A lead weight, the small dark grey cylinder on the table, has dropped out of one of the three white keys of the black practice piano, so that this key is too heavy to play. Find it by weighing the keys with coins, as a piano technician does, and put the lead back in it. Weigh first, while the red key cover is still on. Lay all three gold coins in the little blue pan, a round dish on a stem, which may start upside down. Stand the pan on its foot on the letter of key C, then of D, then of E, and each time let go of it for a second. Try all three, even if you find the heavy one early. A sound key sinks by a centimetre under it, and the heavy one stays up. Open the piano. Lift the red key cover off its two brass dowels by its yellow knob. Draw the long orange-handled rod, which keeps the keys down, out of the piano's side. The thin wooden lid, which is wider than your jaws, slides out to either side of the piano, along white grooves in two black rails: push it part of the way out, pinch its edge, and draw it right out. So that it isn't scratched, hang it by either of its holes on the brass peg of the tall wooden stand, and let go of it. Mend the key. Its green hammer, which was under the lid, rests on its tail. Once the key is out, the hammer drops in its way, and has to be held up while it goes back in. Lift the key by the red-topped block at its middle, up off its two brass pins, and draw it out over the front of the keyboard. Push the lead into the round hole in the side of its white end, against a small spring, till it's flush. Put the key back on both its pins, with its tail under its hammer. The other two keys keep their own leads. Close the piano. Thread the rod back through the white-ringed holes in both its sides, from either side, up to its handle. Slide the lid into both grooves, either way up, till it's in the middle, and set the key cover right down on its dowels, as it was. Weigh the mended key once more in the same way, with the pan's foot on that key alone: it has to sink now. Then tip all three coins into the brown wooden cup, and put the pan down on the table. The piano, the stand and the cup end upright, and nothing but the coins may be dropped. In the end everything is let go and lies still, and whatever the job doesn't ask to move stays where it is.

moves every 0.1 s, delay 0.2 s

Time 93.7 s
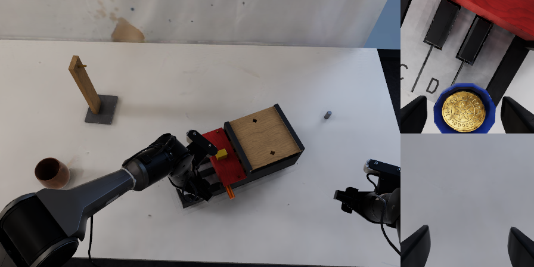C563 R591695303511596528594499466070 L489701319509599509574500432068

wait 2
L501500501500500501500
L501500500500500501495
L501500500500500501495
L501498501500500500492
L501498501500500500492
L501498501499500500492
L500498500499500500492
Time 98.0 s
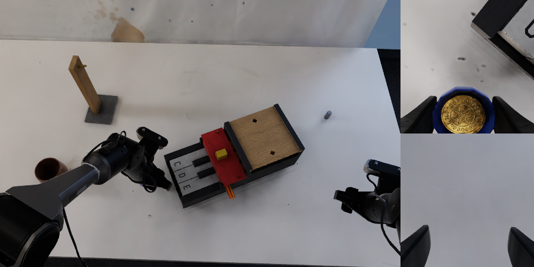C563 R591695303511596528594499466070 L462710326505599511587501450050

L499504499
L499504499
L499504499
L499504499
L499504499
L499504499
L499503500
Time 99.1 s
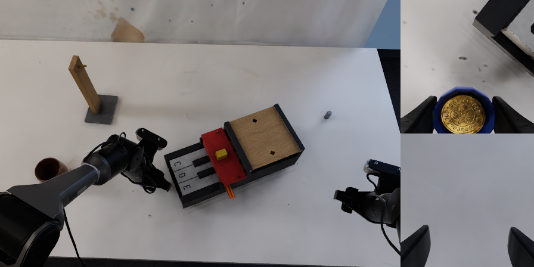C563 R591695303511596528594499466070 L461711326505599511587501450050

R487496507499497501500 L501506500
R473493514499493501500 L501512500
R471493514499492502500 L501512500
R469493514499492501495 L501510499
R467493514499490501495 L501508500
R463492515499490501495 L501507500
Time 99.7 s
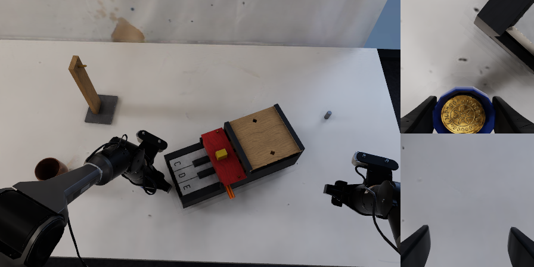C563 R584693307507596529596501473069 L461714325505599511587501451050

R461491516499490501494 L501506500
R461491515499490500495 L501505500
R461491515499490500500 L501504500
R461491514499490499495 L501502500
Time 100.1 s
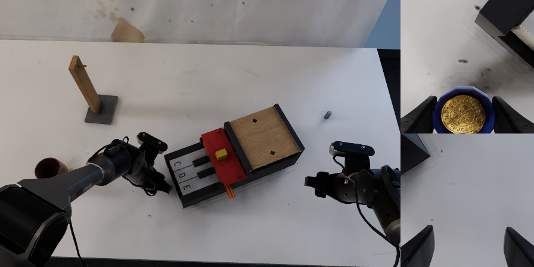C563 R572690313502596529599502484061 L461717326505599511587501451050

R461491514499490499495 L500501500
R462492514499490499500
R461492513499490499500 L501500499500500499519
R460492513500490499500 L501500499500500500519
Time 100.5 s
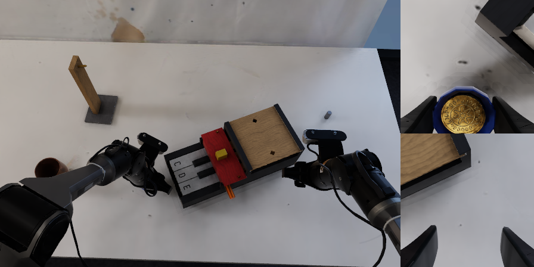C563 R559687319499596529600502496056 L461717326505599511587501451050

R461492512500490499500 L501500499500500500511
R461493512500490499495
R460493512500490499495
R460494512500490499494
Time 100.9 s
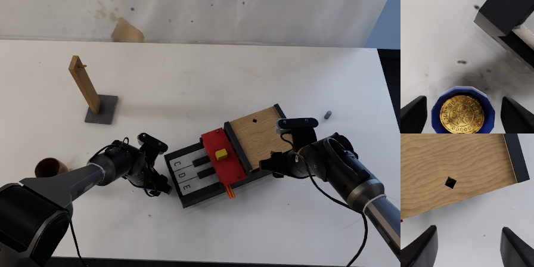C563 R546684325496596529600502508055 L461718325506599511587500451068

R460495512501490498493
R459497512501490498494
R460498511501490498500
R461502510501491499500
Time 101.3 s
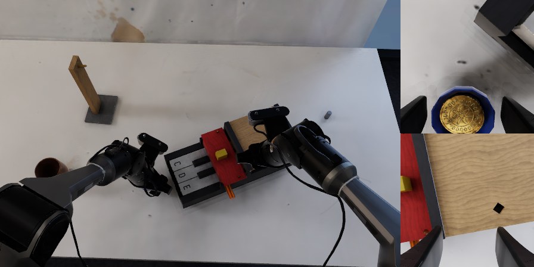C563 R532683330493595529598502519046 L461718325506599511587500451068

R465504509501492499500
R470506508500493498500
R475505507501494499500
R482503505501495499500
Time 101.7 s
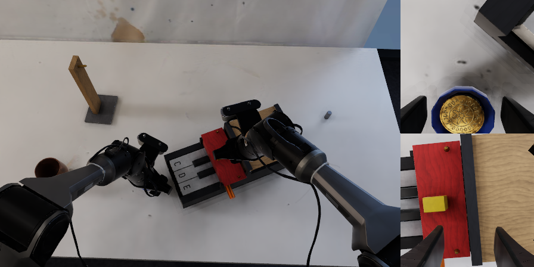C563 R520684334490595529596501528045 L461718325506599511587500451068

R487504503501496499500
R488505503501496499500
R489505503501496499500
R489504504501496500500
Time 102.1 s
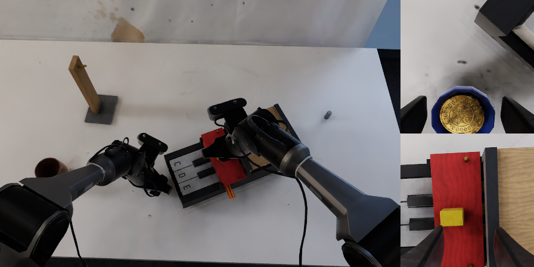C563 R514686336490595528595501532045 L461718325506599511587500451068

R489503504501497500500
R489502504502497500500
R488503503502497500500
R490502503502497501500
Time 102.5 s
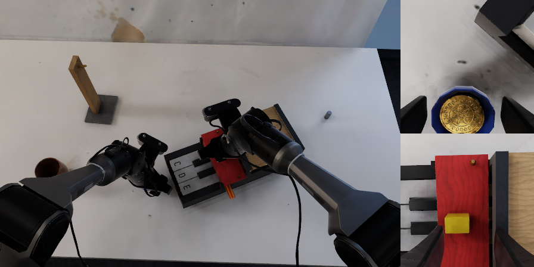C563 R512688337490596527594500534045 L461718325506599511587500451068

R492500503
R495498502
R495498502
R496498501
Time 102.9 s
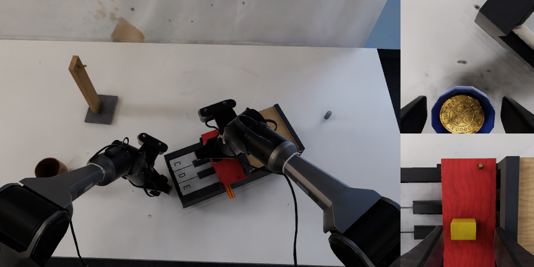C563 R511689337490596527593500536045 L461718325506599511587500451068

R496498501
R496498501
R496498501
R496498501
R496498501
R497498500
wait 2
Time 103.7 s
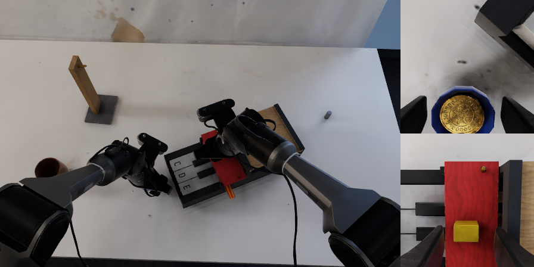C563 R510689338489595528593500536045 L461718325506599511587500451068

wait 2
R499508501 L499487500
R499517501 L499474500
R499521500 L499466500
R501523498 L499464501
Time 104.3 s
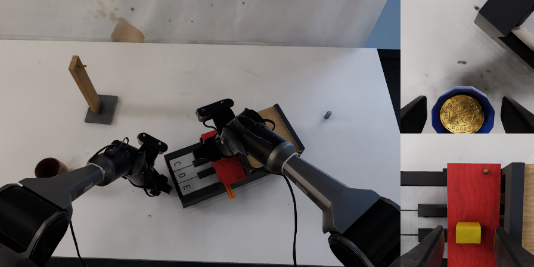C563 R509689338488595529593500537045 L461716325506599511587500451068

R502518498 L499475502
R502515498 L498486502
R502512498 L498493502
R502511498 L499494503
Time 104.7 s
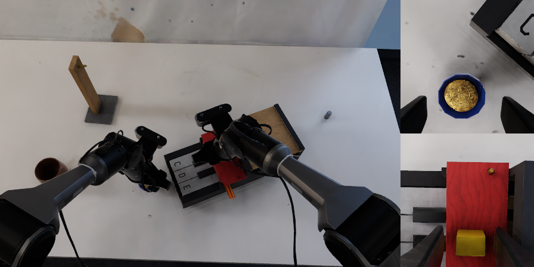C563 R508694338488595529593500538045 L461708325506599510587500451068

R502509498 L499494503
R503507497 L499494504
R503505497499500499460 L499494504
R503505497499500499460 L499495504
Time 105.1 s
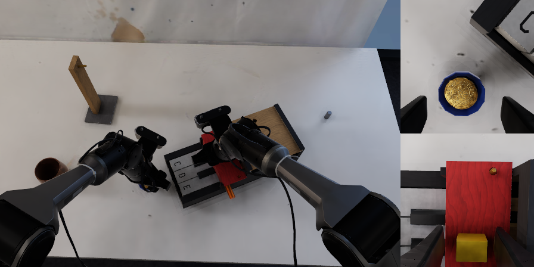C563 R508696338488595530593500538045 L461708325506599510587500451068

R503504498499500499471 L499495504
R502504497499500499475 L499495504
R502504497499500499475 L499494503
R502504497499500499475 L499495503
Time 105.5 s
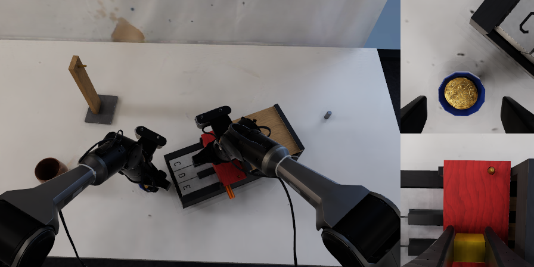C563 R508696338488595530593500538026 L461708325506599510587500451068

R502498497 L500495503
R502493497 L499496503
R500485496 L499496503
R498479495 L499496502
R497476495 L500496502
